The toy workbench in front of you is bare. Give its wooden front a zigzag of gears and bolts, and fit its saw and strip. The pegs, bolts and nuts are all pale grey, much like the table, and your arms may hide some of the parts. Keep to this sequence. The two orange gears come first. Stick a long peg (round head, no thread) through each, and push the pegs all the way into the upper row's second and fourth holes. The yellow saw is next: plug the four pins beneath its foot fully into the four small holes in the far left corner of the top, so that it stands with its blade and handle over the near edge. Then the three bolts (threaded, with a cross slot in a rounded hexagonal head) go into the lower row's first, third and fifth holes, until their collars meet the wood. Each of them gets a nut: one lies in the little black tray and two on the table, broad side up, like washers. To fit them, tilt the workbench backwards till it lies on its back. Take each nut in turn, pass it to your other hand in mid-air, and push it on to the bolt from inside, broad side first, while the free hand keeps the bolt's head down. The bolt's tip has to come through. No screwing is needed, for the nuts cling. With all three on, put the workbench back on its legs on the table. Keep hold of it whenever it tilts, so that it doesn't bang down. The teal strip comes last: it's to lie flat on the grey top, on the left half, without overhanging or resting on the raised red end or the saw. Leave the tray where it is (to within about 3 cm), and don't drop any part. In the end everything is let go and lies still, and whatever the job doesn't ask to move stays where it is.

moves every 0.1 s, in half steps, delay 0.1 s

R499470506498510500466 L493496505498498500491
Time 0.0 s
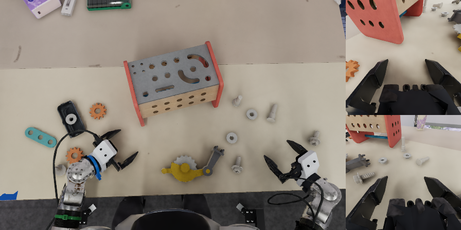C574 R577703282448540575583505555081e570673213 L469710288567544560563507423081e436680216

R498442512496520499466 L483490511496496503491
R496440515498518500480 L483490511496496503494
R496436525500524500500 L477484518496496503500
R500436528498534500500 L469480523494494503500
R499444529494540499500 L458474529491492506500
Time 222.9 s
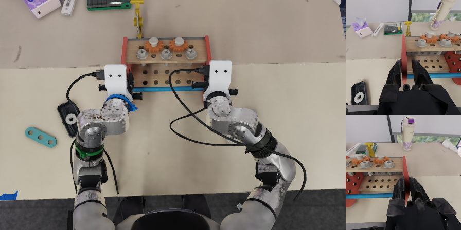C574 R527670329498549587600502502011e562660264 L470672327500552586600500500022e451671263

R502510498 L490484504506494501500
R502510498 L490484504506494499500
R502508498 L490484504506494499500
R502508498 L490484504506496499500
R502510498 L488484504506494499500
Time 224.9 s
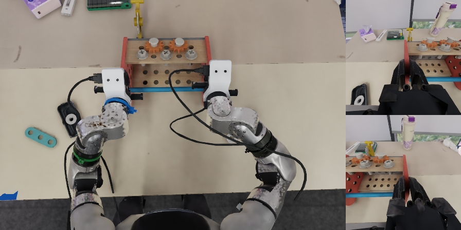C574 R527670328497550586600501502010e562660264 L469670327498543590600500503011e448673260

R513494466 L512498462
R510494472 L511498470
R508494476 L510498472
R507496479 L508498474502500498490
R509496478 L510498474
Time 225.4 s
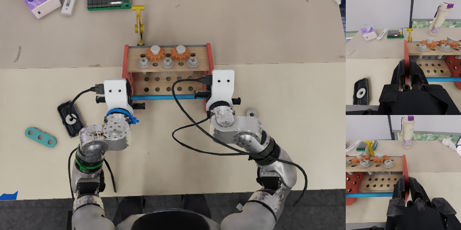C574 R528670322497550586600501503010e564663261 L470670321497542591600500504011e449676258

R507496483 L509498478
R506494489 L508498485
R506496489502500500490 L508500487
R508496487 L508500485500500500490e491500495
R507496491 L508500487e489498496
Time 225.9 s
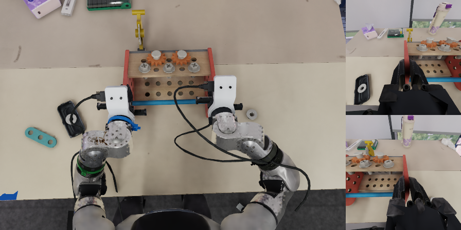C574 R529670319496550586600501504010e565664259 L471670317496542591600500504011e449677256

R505500495 L505504491
R504504499 L503508495
R504502499 L504508497
L502506500
L502506498
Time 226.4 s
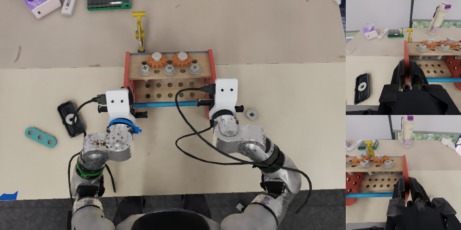C574 R529670318496550587600501504010e566664258 L471670316496541591600500504011e448677256

L502506498
L502506498
L504506497
L504506497
L502506500
L502506500
L502506500
L502506500
